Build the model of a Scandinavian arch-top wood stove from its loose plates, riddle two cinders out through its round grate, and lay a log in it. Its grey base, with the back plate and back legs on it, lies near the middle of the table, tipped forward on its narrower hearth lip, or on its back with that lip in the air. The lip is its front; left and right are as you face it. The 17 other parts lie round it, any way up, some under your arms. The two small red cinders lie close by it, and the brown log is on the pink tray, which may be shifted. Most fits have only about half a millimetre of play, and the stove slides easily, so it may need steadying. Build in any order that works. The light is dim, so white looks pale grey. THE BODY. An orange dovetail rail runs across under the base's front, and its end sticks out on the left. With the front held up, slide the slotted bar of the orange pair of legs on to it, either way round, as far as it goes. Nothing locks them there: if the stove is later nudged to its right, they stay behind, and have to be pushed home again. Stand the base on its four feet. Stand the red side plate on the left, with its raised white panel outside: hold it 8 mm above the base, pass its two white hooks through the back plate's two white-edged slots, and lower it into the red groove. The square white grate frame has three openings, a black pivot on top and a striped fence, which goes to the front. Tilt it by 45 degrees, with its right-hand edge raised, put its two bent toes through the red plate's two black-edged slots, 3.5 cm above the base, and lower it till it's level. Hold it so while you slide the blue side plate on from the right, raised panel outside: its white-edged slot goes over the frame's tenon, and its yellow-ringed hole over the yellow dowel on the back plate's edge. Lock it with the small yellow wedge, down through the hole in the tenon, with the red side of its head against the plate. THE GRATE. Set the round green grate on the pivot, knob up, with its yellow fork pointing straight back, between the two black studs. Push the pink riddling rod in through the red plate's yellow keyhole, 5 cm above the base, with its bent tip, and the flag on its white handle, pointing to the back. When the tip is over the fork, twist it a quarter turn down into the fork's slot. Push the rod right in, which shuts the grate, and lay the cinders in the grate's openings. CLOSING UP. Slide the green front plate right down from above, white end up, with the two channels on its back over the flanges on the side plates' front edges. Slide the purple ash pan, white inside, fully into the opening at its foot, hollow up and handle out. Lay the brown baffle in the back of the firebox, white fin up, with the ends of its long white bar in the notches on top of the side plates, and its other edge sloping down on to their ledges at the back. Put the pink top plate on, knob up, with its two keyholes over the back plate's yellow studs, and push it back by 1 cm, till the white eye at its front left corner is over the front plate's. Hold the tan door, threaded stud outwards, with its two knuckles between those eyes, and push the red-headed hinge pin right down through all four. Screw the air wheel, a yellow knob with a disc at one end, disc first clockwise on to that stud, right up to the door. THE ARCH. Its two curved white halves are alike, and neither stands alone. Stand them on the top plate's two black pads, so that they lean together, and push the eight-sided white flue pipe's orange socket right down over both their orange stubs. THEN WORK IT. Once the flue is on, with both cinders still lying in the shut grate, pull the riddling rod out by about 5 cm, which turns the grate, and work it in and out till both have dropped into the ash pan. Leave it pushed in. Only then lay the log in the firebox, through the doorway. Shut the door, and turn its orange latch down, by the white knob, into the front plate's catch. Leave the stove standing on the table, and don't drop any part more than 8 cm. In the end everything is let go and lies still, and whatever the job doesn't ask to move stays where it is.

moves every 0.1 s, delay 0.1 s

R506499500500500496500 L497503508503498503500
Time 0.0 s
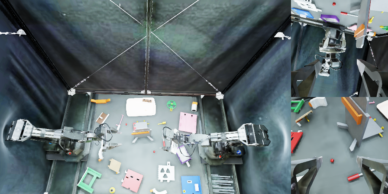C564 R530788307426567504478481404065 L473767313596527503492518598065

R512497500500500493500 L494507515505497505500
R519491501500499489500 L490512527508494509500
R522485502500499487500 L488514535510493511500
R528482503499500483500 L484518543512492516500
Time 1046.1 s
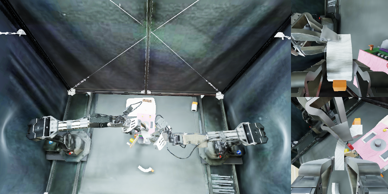C564 R507747308421559519450456425030 L507751315582557495443582498044

R501502499 L499498503
L499497505
L500497505
L499498504
L499497504
L499498504
R500502499 L499497505
L499498504
L499498505
L499498504
L499498504
L499498503
L500498504
L500498503
L499497503
L500498504
L500498503
L500498504
L499498503
R505497499 L500498504
R509494498 L500498504
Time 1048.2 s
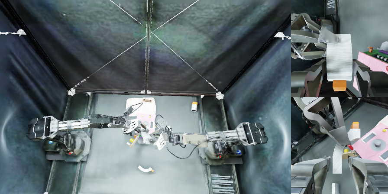C564 R507747308422559519449456426032 L507751314582557494443582498044

R516487497 L499499505503502500490
R520484496 L498500507506505500490
R518486487502497496510 L497501510510508501490
R513488478503495492510 L497502513512510501490
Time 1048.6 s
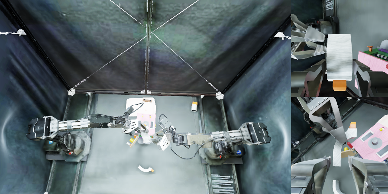C564 R512743306422560518449456426034 L507752314582557493443582505044

R501491464504492486506 L496505515515512501490
R492493456505490481500 L496506516516514501490
R486498451505489478500 L495506516517516501490
R485500450505488477500 L495506517518516502490
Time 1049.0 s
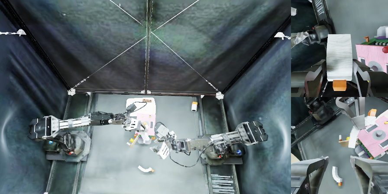C564 R511742291435575514450472418041 L505754319579561490446576535044

R486502454505488477500 L495505516518516501490
R487505456506489477500 L495505516518516501490
R489511462505490479500 L495505515517516501490
R490516465505490480500 L495506517518515502490
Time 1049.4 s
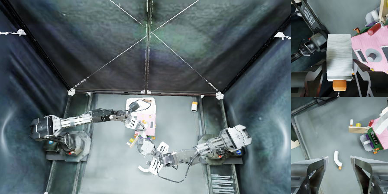C564 R507745277454588512457489411041 L504756324575564488454566559044

R492532472503494488500 L495506516518515502490
R493544478501497495500 L495506516518516502490
R495558486 L495506517518516501490
R498570494 L495506518518516501490
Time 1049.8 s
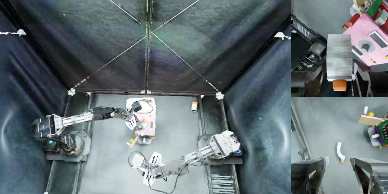C564 R505760266466593511463498407041 L502759329571570487470546584044

R500576500 L494505516518516501490
R500576501 L494506516519516502490
R500567501 L494506517519516502490
R500555500 L495506517518516501490
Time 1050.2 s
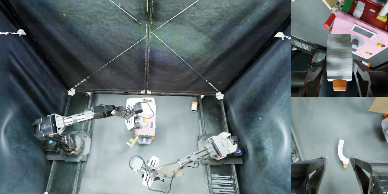C564 R504784266466593511462498407041 L501761333567573489487527595044

R501543501 L495505516516513501490
R501537502 L496503514513511501490
R501528501 L496502511510509501490
R501521502 L497502510508507500490
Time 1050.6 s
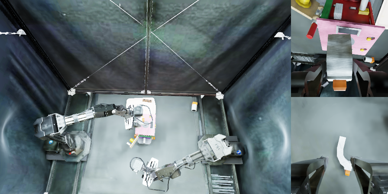C564 R504799266466593512462498407041 L500763337564576491504508600044

R501511502 L497500509506504500490
R502505502 L497501508505503500490
R501501502 L498500507503501500490
L498500506
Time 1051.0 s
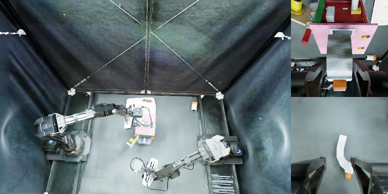C564 R504803266466593512463498407041 L500763339563577493512500599044

L498500505
R501500502 L499499505
L499499505
L499499505
L499498504
L499499504
L499498505
L499498505
L499498505
L499499504
L499498505
L499498503
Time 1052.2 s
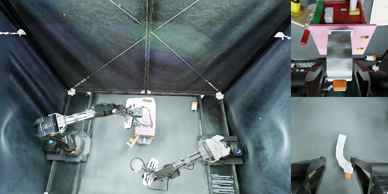C564 R504803266466593512462498407041 L500764339563577493511500599044

L499499502
L499499503
L499499503
L499498503
L499499502
L500498502
L499499502
L500498502
L499499503
L500498502
L500498502
L499499502
R497507502 L499499502
R495513504 L499499502
R495516505 L499499502
R496517506 L499499502
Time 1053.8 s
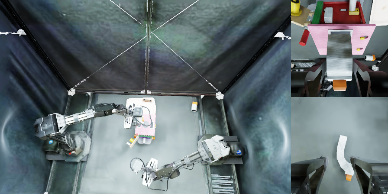C564 R503805267465593511463497407041 L499764339563577493511500599044

R496518505 L499499502
R497514503 L499499502
R496512503 L499499502
R494510501500501500500
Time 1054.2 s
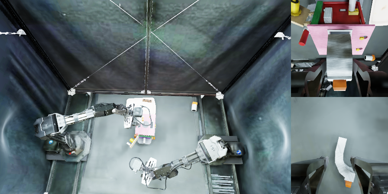C564 R502808267465593511463498407041 L499763340563577493511500599044

R492509501
R493506501
R495504501
R498504500
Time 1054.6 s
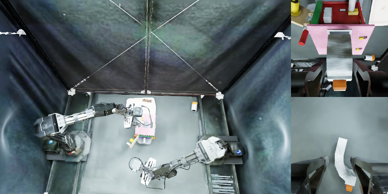C564 R502810268466593512462498407041 L499763340563577493511500599044

R500506499500500500500
R501506499
R502506499
R501506499
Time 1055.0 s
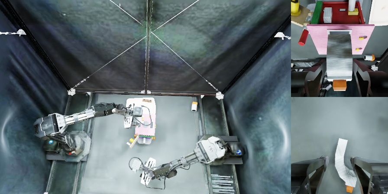C564 R501810268465593511462497407041 L499763340563577493511500599044

R501506500
R501506499
R501505499
R502506500
R501505500
R501505499
R501505499
R501505499
R501505500
R500505500
R500505500
R501505499
R500505500
R501505499
R501505499
R500505500
R500505500
R501505499
R500505500
R500505500
R501505499
R500505500
R500505500
R501505499
R501505499
R500505500
R501505500
R500505500
R501505499
R501505499
R500505500
R500505500
R501505499
R500505500
R501505500
R500505500
R500508500501499498500
R500511499
R500509499
R499505498
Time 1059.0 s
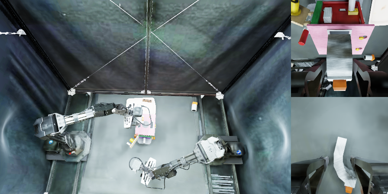C564 R502812268466593512462498407041 L499763340563577493511500599044

R498503499
R498504499
R499501498
R499498498499500501500
R498498499
R499498498
R499498499
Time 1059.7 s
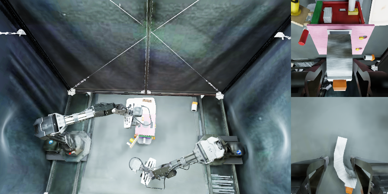C564 R502812268466593512462498407041 L499763340563577493511500599044

R499499499
hold
R499498498
R499498498
hold
R499498499
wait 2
R499498500
hold
R499499500500500500460
R500499500500500500460
R500499499500500500473
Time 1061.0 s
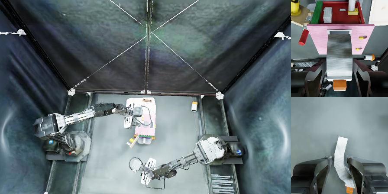C564 R502812267466593511462498407022 L499763340563577493511500599044

R499498500500500500485
R500498499500500500485
R499498500500500500485
R499498499
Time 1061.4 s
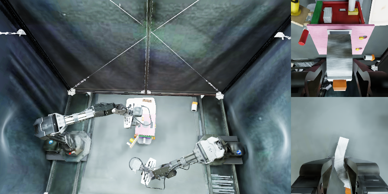C564 R502812267467594512462498407016 L499763340563577493511500599044

R499498500
hold
R498498499
R498498500
hold
R498498500
R498498499
hold
R498498499
R498498500
R499498499
R498498499
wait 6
R499492500
R500485500
R500469500
R500456500
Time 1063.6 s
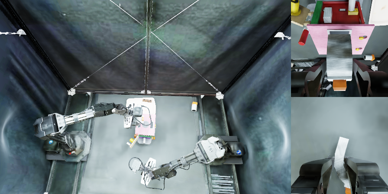C564 R502808267467594512463498407016 L499763340563577493511500599044

R500437500
R500425501
R500419502
R502420503
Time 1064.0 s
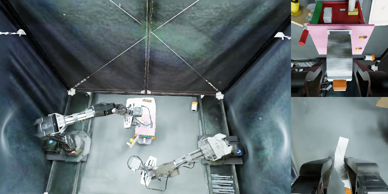C564 R502788267467594511463498407016 L499763340563577493511500599044

R504435512501499499490
R505448520502497497490
R505468522505492490490
R504479521507488485490
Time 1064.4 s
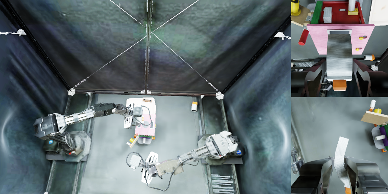C564 R503764272470595512469502405016 L499763340563577493511500599044

R504491519508485482490
R504499518509484480490
R504501521509484480490
R505503523509485480490
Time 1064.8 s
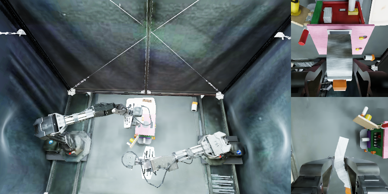C564 R506760277488598517494516402016 L499763340563577493511500599044

R505504526510485480490
R505505527510485480490
R505506527510485480490
R505505527510484480490
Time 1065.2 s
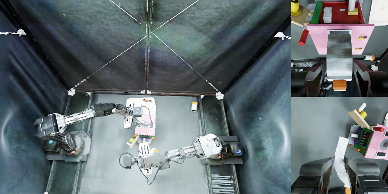C564 R509761286505596527520526405016 L499763340563577493511500599044

R506505528510484480490
R506505528510485480490
R506505528510485481490
R506505528511485481490
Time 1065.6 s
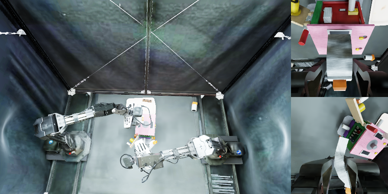C564 R512761295519590540547528416016 L499763340563577493511500599044

R506504529511485481490
R506505529511484480490
R507507529511485479490
R507507529511485479490
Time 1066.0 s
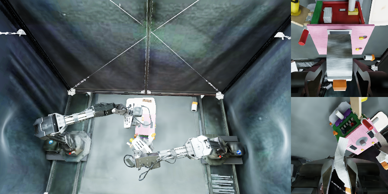C564 R514760304525581553567525430016 L499763340563577493511500599044

R507506528511484479490
R507505529512484480490
R507503529511484480490
R508499529511484481490
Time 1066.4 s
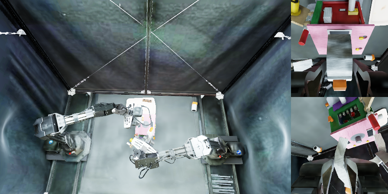C564 R517763314530565570587511452016 L499763340563577493511500599044

R508497527511484482490
R508497525511483482490
R507497523510483482490
R506498521510483482490
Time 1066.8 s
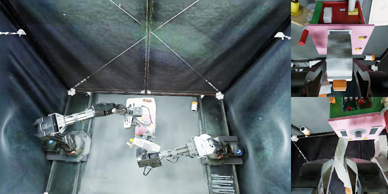C564 R519762324526550583596494473016 L499763340563577493511500599044

R505498517509485484490
R505499514509487486490
R506501516507490489490
R506504519505493492490
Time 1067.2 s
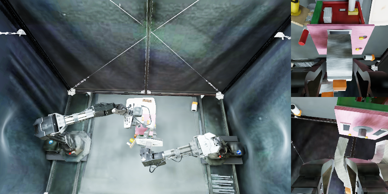C564 R520762329520539590597481487016 L499763340563577493511500599044

R505508517503496495490
R505512515502499497490
R505509509
R503504505
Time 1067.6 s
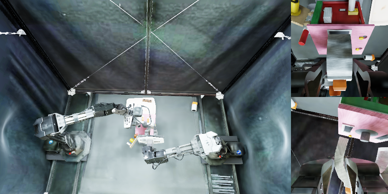C564 R521764334517537591597477491016 L499763340563577493511500599044

R503502503
R504501503
R504501503
R504501503
R503501503
R503501503
R503501503
R503501503
R503501503
R503501502
